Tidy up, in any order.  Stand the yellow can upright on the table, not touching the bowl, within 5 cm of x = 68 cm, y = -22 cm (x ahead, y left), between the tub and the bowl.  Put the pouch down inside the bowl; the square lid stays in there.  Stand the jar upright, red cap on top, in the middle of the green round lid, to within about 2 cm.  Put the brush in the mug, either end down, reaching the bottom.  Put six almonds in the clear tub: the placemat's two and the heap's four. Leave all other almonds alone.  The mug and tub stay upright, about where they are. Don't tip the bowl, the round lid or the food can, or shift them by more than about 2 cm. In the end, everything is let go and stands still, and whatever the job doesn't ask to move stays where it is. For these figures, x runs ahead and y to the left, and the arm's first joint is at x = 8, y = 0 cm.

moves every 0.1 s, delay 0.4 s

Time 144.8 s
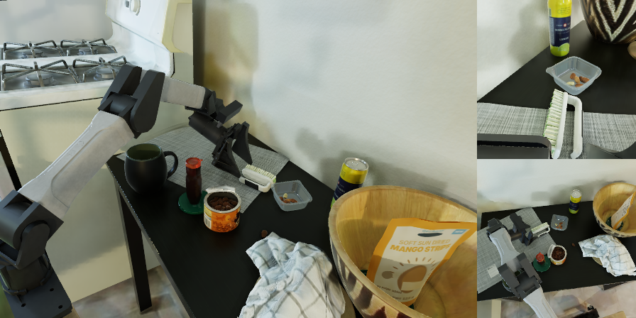C531 R512615427583536457453501412073

R504510495
R504509495
R504509494
R503509494
R503508495
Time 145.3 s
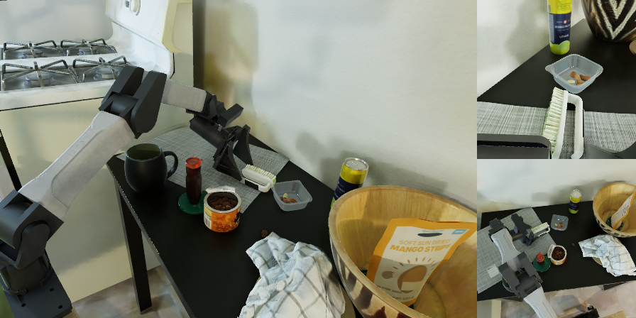C531 R513616427583536457453502412073

R501506496
R500504499
hold
hold
hold
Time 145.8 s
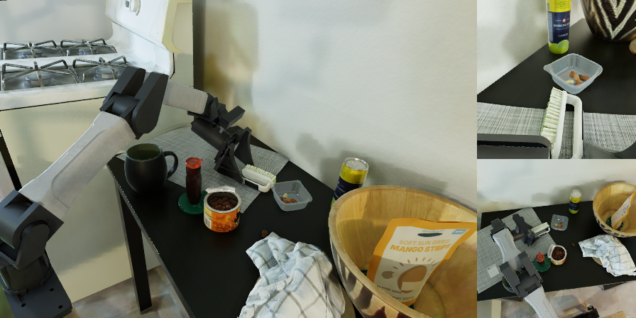C531 R514618425582536456453500412073

R499500501501500500460
R499500501501500500460
R499500501501500500460
R499500500500500501460
R499500500500500501460
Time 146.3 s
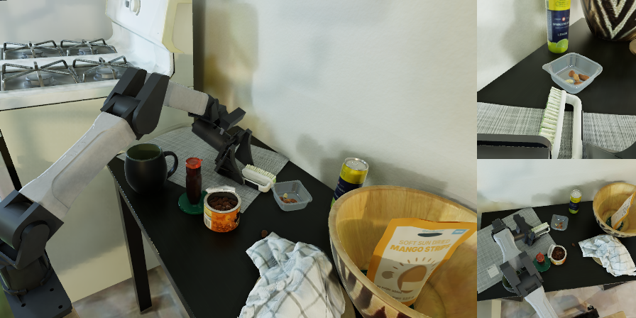C531 R514618425582536456453500412061

R499500500500500501460
hold
hold
hold
hold
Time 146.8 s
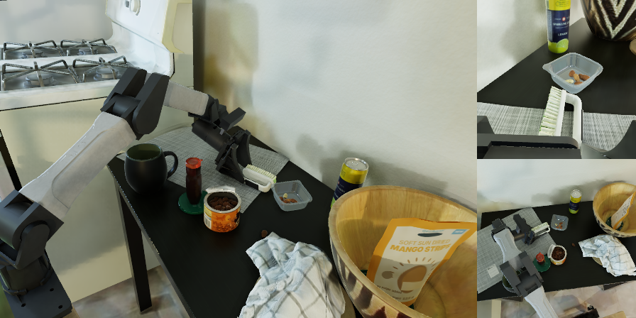C531 R514618425582536456453500412054

R500487501
R502474503
R497454499
R493438493
R484429489506499502490
R481415491515499504490
R487427498516500501490
R485430503520499503490
R479441503521499507490
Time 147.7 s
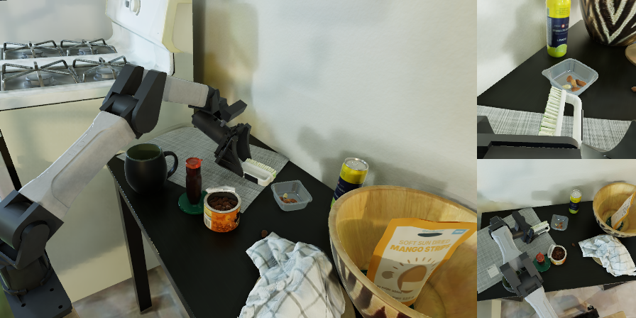C531 R512610423580540455453495412054

R469445499522497512490
R464439497524496513490
R460437495525496514490
R457440495525495515490
R454450494524495517490
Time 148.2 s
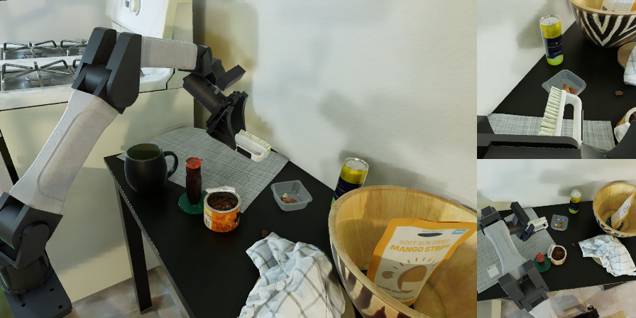C531 R505588422576556466454509412054

R450459491521494518490
R450467491519494519490
R451471492517493519490
R461476494514495515490
R460479494513495515490
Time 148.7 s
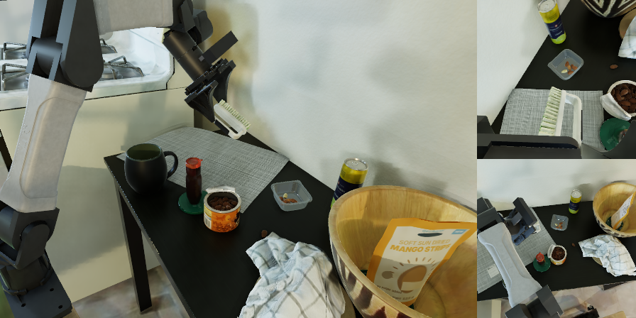C531 R489568420563577490456526414054

R457482492513495516490
R463484492511496514490
R461484492511496515490
R458485494511495517490
R466488494509497514490
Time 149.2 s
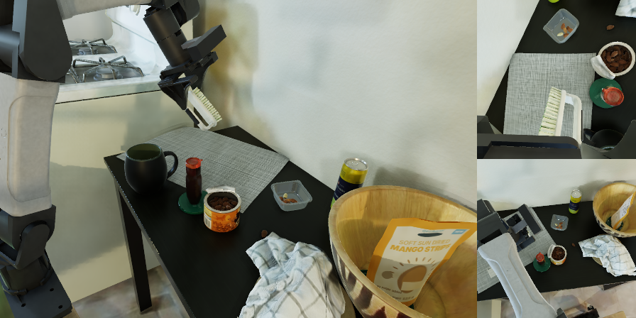C531 R474563417544590507456528415054

R464492494507497517490
R462495495506497519490
R458501495504497523490
R458504494503497524490
R469499496503499518490
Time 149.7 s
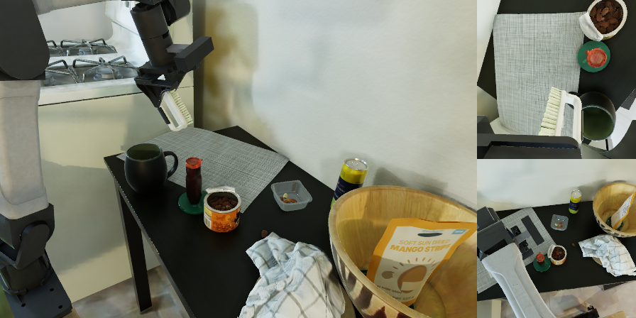C531 R461562415523596517455526415054

R475501497502500516490
R481503499502500514490
R486505499501500511490
R492508499501501507490
R497509500501501503490
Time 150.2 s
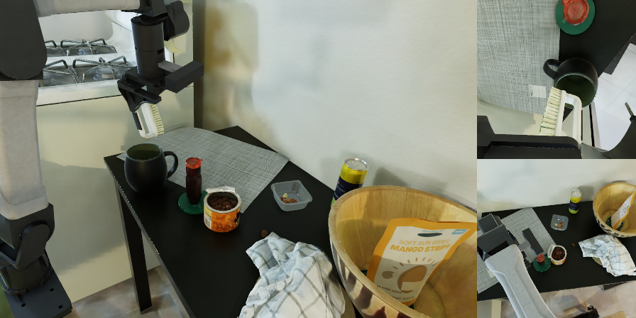C531 R448566414495598517452513413054

R500511501
R502508503503501498490
R503507505504501497490
R504505505504501497490
R504503505505501497490
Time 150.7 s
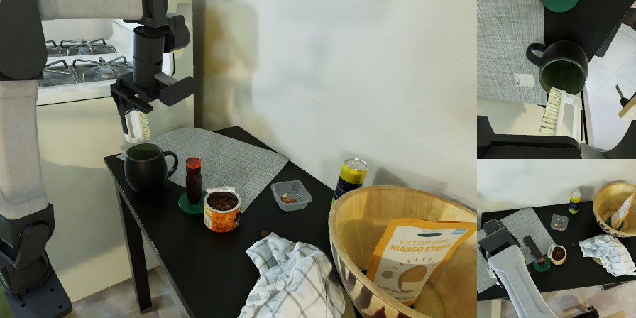C531 R443570413483597515452505413054

R504502505505501497490
R504500504505501497490
R504496504505501496490
R504494504505501496490
R504493504504501496490
